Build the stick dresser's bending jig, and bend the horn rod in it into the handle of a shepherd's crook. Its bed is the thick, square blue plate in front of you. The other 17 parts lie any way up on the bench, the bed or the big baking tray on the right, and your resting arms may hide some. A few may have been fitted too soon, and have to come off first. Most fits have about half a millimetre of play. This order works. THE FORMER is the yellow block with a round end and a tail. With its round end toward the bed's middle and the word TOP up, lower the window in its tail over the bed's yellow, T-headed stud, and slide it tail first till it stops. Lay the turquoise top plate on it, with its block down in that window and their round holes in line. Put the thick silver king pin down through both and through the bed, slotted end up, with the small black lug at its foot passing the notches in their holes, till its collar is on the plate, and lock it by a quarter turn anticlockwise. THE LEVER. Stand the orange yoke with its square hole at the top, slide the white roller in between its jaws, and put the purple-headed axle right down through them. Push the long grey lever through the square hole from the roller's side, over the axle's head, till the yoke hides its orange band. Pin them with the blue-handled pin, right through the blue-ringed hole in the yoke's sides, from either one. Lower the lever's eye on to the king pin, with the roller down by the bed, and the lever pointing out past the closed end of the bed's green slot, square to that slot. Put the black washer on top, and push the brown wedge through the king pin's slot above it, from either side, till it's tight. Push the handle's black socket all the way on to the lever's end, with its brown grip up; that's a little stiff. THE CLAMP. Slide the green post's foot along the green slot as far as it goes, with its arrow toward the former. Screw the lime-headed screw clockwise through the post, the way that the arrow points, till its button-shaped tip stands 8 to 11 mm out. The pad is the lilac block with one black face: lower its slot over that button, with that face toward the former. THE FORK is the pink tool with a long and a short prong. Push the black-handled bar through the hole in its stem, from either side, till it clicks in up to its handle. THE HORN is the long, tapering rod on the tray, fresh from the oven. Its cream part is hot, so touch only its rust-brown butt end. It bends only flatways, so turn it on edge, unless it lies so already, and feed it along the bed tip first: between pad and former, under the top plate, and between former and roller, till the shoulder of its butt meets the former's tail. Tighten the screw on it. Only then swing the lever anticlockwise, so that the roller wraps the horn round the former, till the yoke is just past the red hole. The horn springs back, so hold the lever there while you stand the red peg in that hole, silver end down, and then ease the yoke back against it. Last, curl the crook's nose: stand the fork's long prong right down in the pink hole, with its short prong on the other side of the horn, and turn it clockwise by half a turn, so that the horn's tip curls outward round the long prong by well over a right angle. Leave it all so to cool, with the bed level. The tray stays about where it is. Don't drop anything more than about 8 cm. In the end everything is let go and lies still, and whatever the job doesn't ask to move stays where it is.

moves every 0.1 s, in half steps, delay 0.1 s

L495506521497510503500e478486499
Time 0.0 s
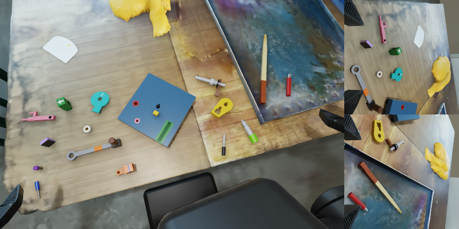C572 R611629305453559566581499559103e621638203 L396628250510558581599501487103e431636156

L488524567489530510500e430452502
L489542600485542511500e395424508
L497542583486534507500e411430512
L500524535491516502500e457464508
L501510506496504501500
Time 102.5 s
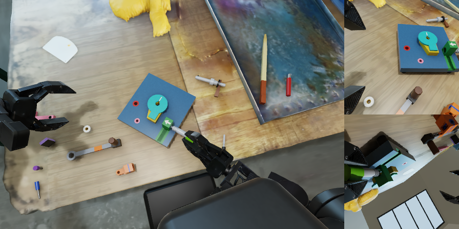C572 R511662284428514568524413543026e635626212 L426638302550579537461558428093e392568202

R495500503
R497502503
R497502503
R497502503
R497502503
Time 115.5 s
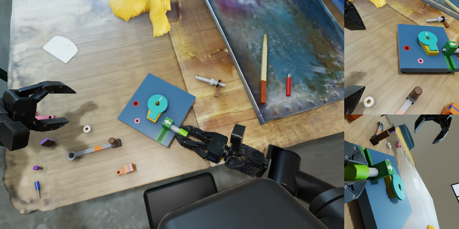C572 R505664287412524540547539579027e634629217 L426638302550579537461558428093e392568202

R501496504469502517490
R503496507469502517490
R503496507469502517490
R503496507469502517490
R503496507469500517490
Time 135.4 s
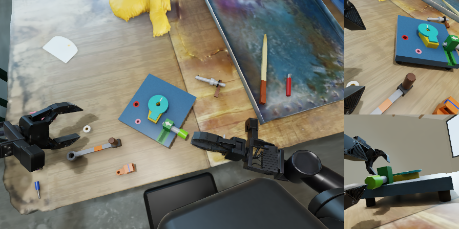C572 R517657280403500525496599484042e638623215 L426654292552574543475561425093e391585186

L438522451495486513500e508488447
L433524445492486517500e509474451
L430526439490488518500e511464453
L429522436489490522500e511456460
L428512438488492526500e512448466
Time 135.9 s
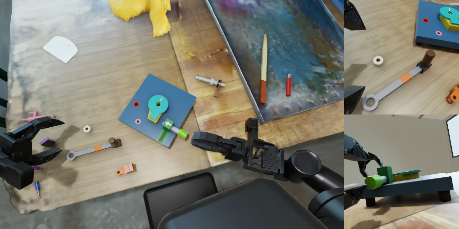C572 R517657280403500525496599484042e638623215 L408657281534582545474554420093e393579175

L431502443487496528500e514442476
L436498448487500530500e513438487
L441494455484504531500e513434497
L451488462484506531500e513432507
L460488470484510531500e513432515
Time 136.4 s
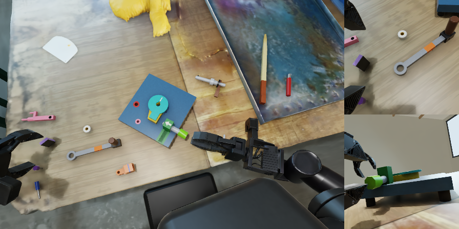C572 R517657280403500525496599484042e638623215 L392654270511592537462538416093e397565172

L468486478485514529500e513434526
L478488489485516527500e511440533
L486490497486516525500e511444540
L497492503486518524500e510450543
L502494509487520522500e510456545
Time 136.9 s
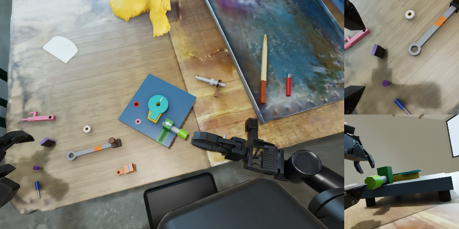C572 R517657280403500525496599484042e638623215 L387650269492596526444518419093e399551179

L510498511488520518500e508464547
L514502511488518516500e508470545
L516506512491516512500e507476541
L516506512491516510500e506482536
L516506510494514509500e505486530
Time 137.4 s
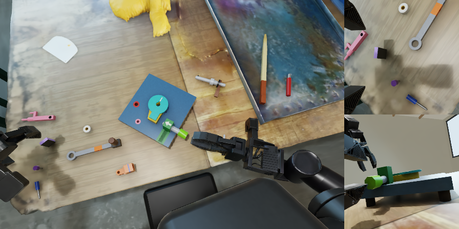C572 R517657280403500525496599484042e638623215 L390649272483596521431503428093e401544188

L513506507495510505500e503490523
L509504504498506501500e503494515
Le501498506
hold
hold
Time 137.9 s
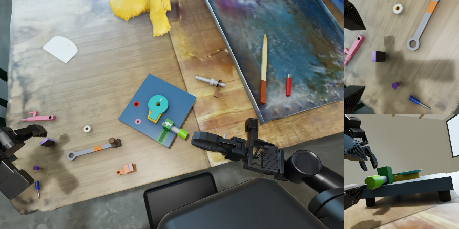C572 R517657280403500525496599484042e638623215 L391650274482596520427500431093e401543193

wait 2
L495526505e492510515
L484572515500500502500e479532536
L485588511e476540542
L499558498e486526524
L501520496
hold
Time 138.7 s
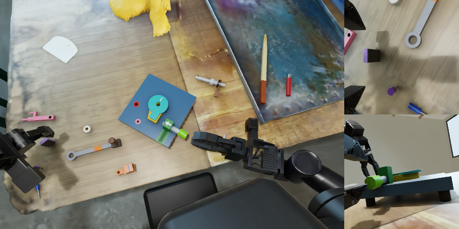C572 R517657280403500525496599484042e638623215 L389662276481596519427500431093e399547198

hold
hold
hold
L500506502500500500463
L499514504500500500463
L499518504500500500468
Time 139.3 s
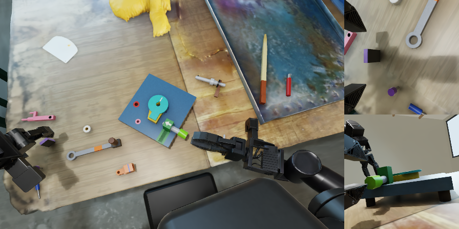C572 R517657280403500525495599484042e638623215 L389663276481596520427500431070e398548198

L500518502500500500486
L500510500
L500510500
L499510504
L500512502
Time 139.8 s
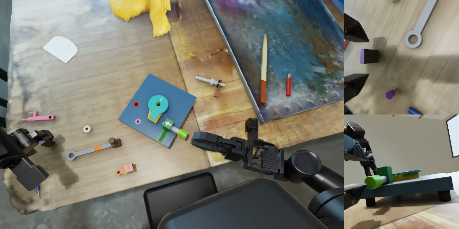C572 R517657280403500525495599484042e638623215 L389666277481596520427500432057e398550200

L500510502
L500510502
L500510502
L500508502
L500508502
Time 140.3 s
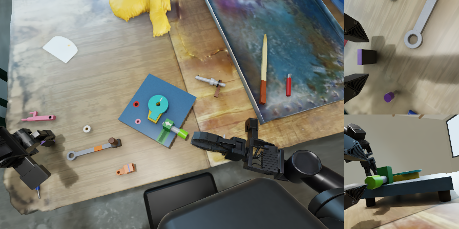C572 R517657280403500525495599484042e638623215 L388668277481596520427500432057e397551201

L500506502
L500506500
L500506502
L498506501
L500506502
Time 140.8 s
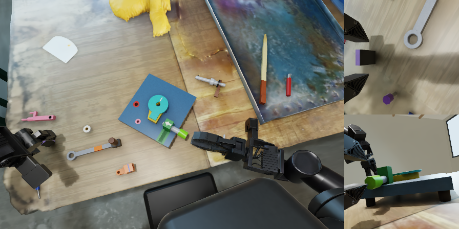C572 R517657280403500525495599484042e638623215 L388669278481596520427500432057e397552202

hold
L500504500
L498504500
L498504501
L500504502
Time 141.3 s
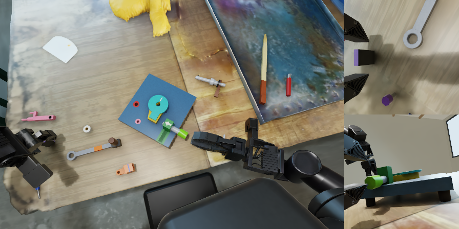C572 R517657280403500525495599484042e638623215 L388670278481596520427500432057e396553202

L500506502
L500506500
L500504500
hold
hold
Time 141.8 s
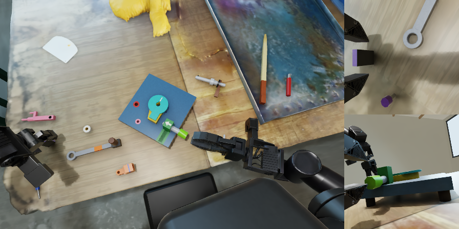C572 R517657280403500525495599484042e638623215 L388671278481596520427500431057e396553203

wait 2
L500500500500500500460
L500500500500500500460
L500500500500500500460
L500500500500500500470
L500502500500500500471
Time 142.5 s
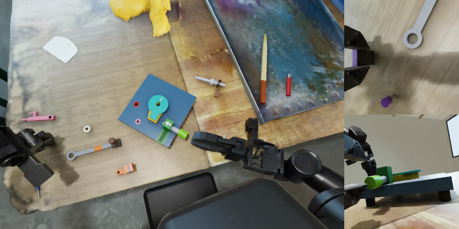C572 R517657280403500525495599484042e638623215 L388671278481596520427500431029e396553203

L500500500500500500471
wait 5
L500492500
L500484500
L498458501
L498438501
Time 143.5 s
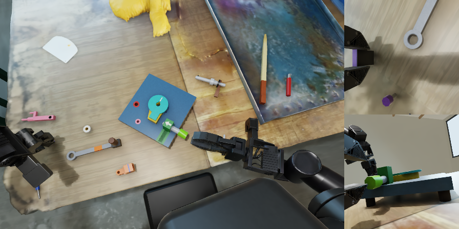C572 R517657280403500525495599484042e638623215 L389668278482596519427500431029e397551201

L497426505
L497424505
L495424505
L493424504
L493424504
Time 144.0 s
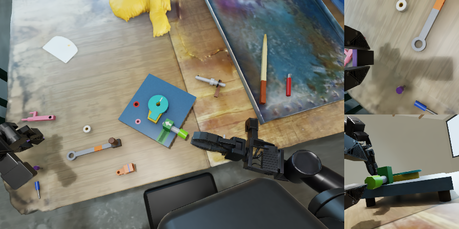C572 R517657280403500525495599484042e638623215 L389651278482596519427500432029e401543198

L495424505
L495452505
L495480505
hold
hold
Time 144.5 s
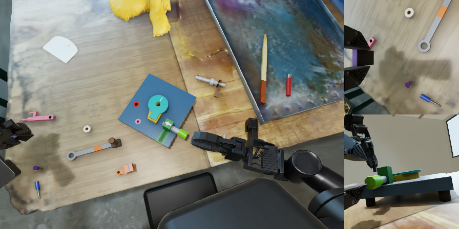C572 R517657280403500525495599484042e638623215 L388642278481596520427500431029e404539196

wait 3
L499498504e500500500
L499496514503504503490e501498504
L498494528507512506490e502496509
L499492541510518509490e505494514
L502488554512522511490e506492520
L509484568513528513490e509490525
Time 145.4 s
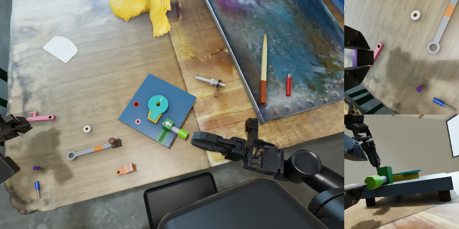C572 R517657280403500525495599484042e638623215 L387639287478593529420500440029e405537198

L519482578517536514490e510490529
L529480587517542514490e511490531
L547478591515548514490e512492538
L564478597517554514490e513492542
L583480595515560514490e514492544
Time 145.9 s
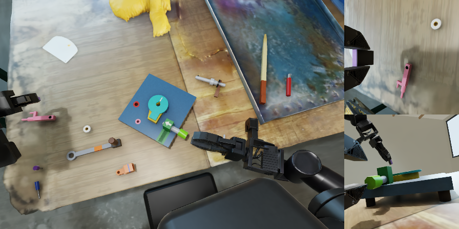C572 R517657280403500525495599484042e638623215 L396632310483584552403495476029e408535206

L605486586511566513490e516494547
L625488579510570511490e517496549
L641496564506574510490e517498551
L656504545504578509490e518502554
L663514524500580508490e518504554
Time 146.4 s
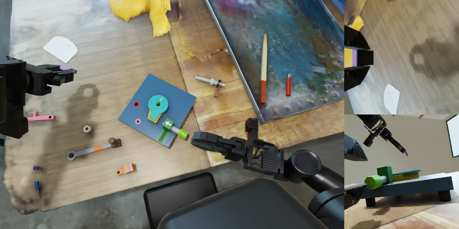C572 R517657280403500525495599484042e638623215 L428628329513578562409485538029e412534218

L664522499496582509490e520506554
L661526480491582510490e520510554
L651532461489580512490e520512554
L637534448489578512490e521514552
L622536436487576513490e519516550
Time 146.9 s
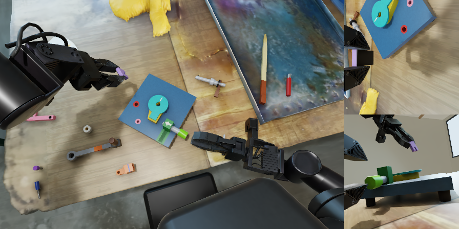C572 R517657280403500525495599484042e638623215 L466634323541584535460482590029e417536230

L603536429486572515490e520518548
L584534429488566516490e519518543
L566530429488562516490e518518539
L552528434488556516490e518518537
L538524443490550516490e517518533
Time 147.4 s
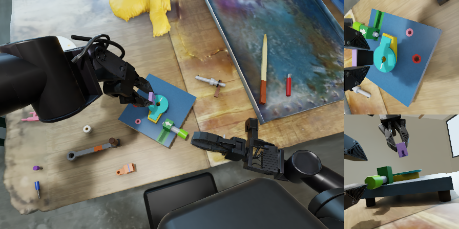C572 R517657280403500525495599484042e638623215 L485641306538592501519491598029e422540240

L527520453492544515490e514518528
L521516462493536513490e511516523
L513512470496528509490e510512519
L509508479496520507490e506508512
L503506486497512505490e504506507
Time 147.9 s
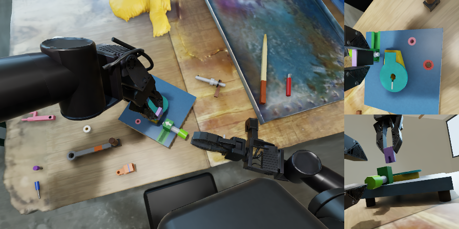C572 R517657280403500525495599484042e638623215 L489644297526596487547499588029e424543245

L503504495e501504504
hold
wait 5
L502506499
L504514499
L503512497
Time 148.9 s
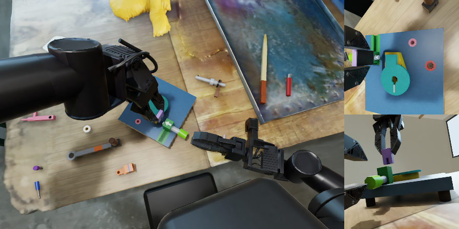C572 R517657280403500525495599484042e638623215 L490645297525596486549500587029e425544247

L503512495
L503514497
L503514497
L501514496
L501512496
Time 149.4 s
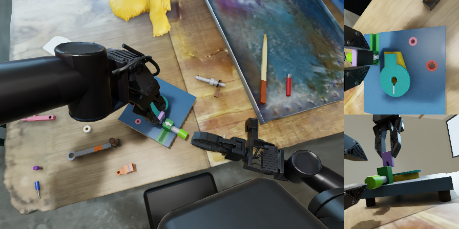C572 R517657280403500525495599484042e638623215 L491648296525596486549500587029e425544248

L501512496
L503510497
L503510497
L501510496
L500510498
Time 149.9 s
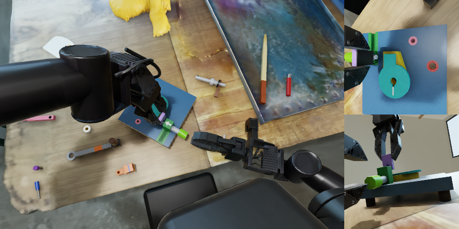C572 R517657280403500525495599484042e638623215 L491650296525596486549500587029e426545248

L500510498
L500508498
L500506498
L500506498
L500506498
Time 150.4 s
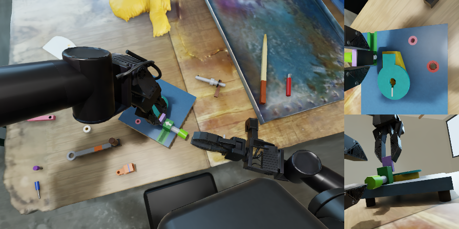C572 R517657280403500525495599484042e638623215 L491651296525596486549500587029e426546249

L500508498
L500508498
L500508498
L500506498
L501508496
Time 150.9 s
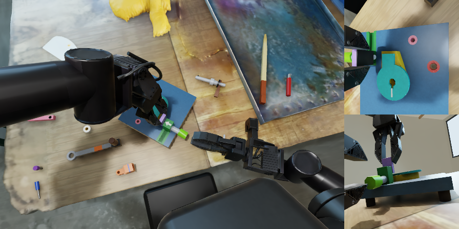C572 R517657280403500525495599484042e638623215 L492652295525596486549500587029e426546250

L501508496
L501506496
L500504498
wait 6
L500500500500500502490
hold
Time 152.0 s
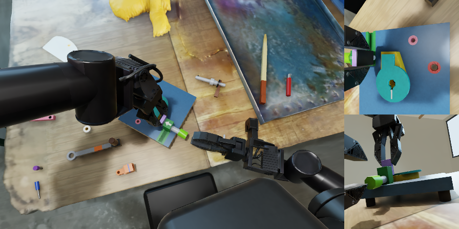C572 R517657280403500525495599484042e638623215 L492653295524596486549500587029e426546250

L500502500
L500504500
L500504500
L500506500
L500504502
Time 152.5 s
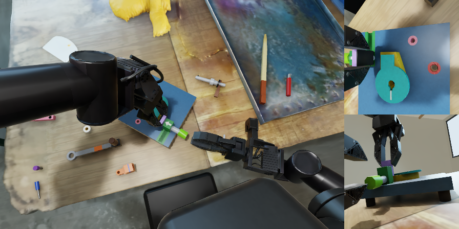C572 R517657280403500525495599484042e638623215 L492654295524596486549500587029e427547250

L500504502
L500506500
L500506500
L500506500
L500506500
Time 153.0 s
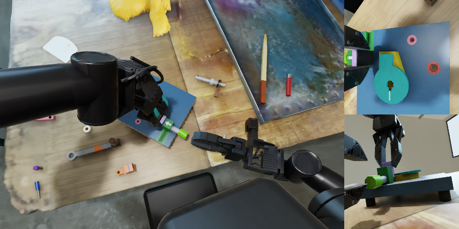C572 R517657280403500525495599484042e638623215 L492655295524596486549500587029e427547251

L500504500
L500504500
L500506500
L500506500
L500506500
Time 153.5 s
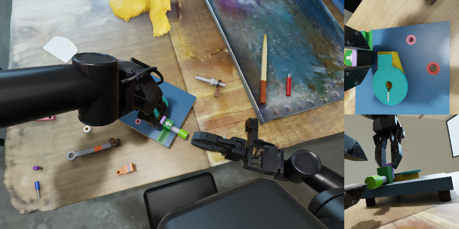C572 R517657280403500525495599484042e638623215 L492656295524596486549500587029e427548251

L502506500
L502504500
L500504500
L500506500
L500506500
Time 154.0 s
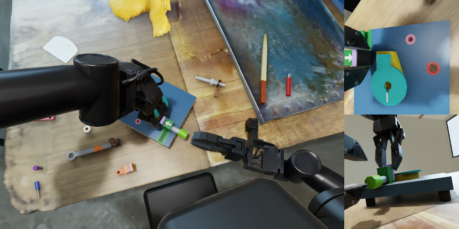C572 R517657280403500525495599484042e638623215 L492657295524596486549500587029e427548252

L500506500
L502506500
L502504500
L500504500
L500506500
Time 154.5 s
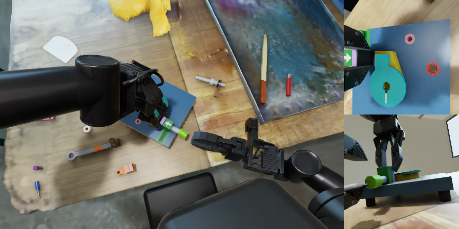C572 R517657280403500525495599484042e638623215 L492658295524596486549500587029e427549252

L500506500
L500506500
L500500500
hold
L500498500
L498496500
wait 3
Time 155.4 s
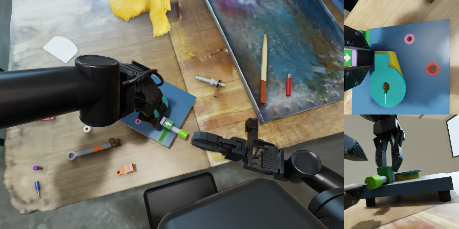C572 R517657280403500525495599484042e638623215 L492658295524596486549500587029e427549252

hold
L500500500500500500522
L500500500500500500522
L500500500500500500520
L500500500500500500508
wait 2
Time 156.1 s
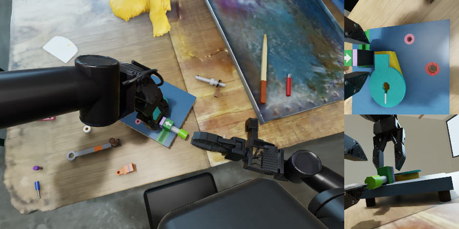C572 R517657280403500525495599484042e638623215 L492658295524596486549500587050e427548252

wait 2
L500492500
L500484500
L502464500
L502450500
L503464505
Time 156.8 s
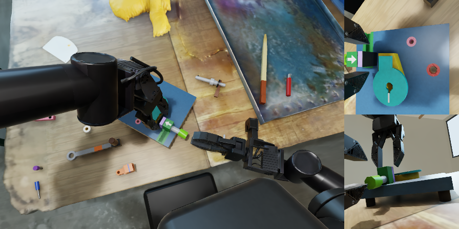C572 R517657280403500525495599484042e638622215 L491653294524596485549501587050e427547250

L501486504
hold
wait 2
R507488522511490490500e511488533
R521452571532474466500e532456600
R533408613555466447500e540418645
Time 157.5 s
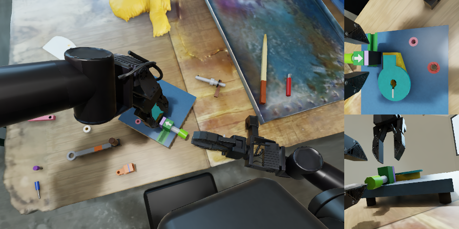C572 R518655285402509517507599491042e640619221 L491651295524596486549501587050e427545249

R527398597554470455500e530418620
R510438545529486480500e511456558
R501482513507496496500
hold
hold
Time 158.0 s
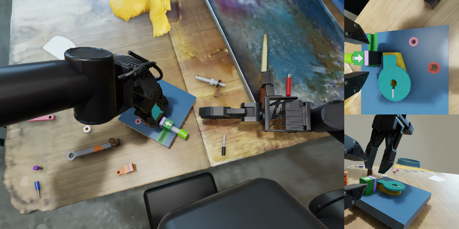C572 R522642297403525508526595516042e645608238 L492651295524596486549500587050e426545249

hold
hold
R504504501502500499500e500500498
R514512503506500493500e504490499
R528524511509498486500e507478504
R543534516516494477500e510464511
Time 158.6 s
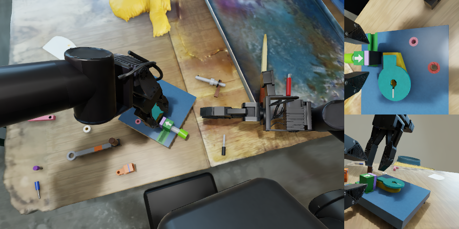C572 R524645298405529508530593520042e645605239 L492651295524596486549500587050e426545249

R558544524519492470500e510454517
R567546528523488464500e509446523
R574548534526484461500e507440530
R579544541526480459500e502436537
R578540545527478455500e495434546
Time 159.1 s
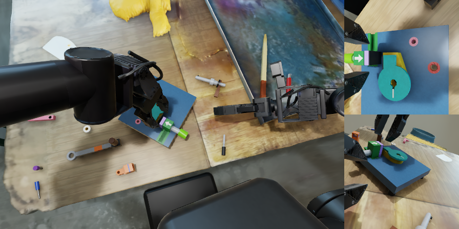C572 R541657305417556506553573543042e646593246 L492651295524596486549500587050e426545249

R570532551529474455500e488438553
R559524555526470457500e480444561
R546516560526470457500e472452567
R528506566526468461500e465462570
R508498570524468467500e458472572
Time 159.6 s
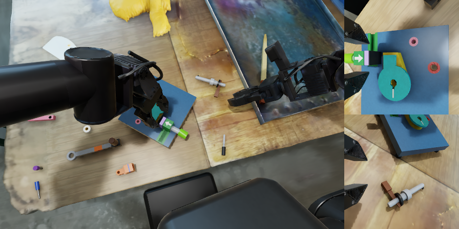C572 R556662320444582506559536572042e641580260 L492651295524596486549500587050e426545249

R488496571523470472500e455486572
R469494563522470476500e451496569
R455490559521474482500e451506562
R445488553517478488500e450512556
R442490546514480491500e451518550
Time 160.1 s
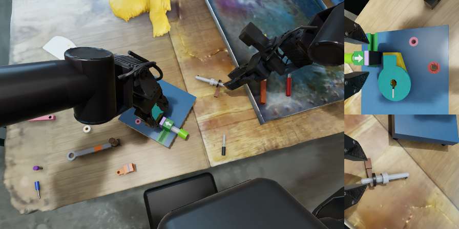C572 R549660337459591511544509589042e630578276 L492651295524596486549500587050e426545249

R440490537512484494500e455522543
R444492528509488498500e461524534
R454494522506492499500e469522526
R466496515504494501500e477516517
R477498509e488510509
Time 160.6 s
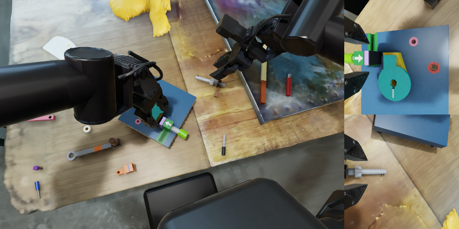C572 R537657345461591514535500594042e622582284 L492651295524596486549500587050e426545249

R491500504e495506503
hold
hold
hold
hold
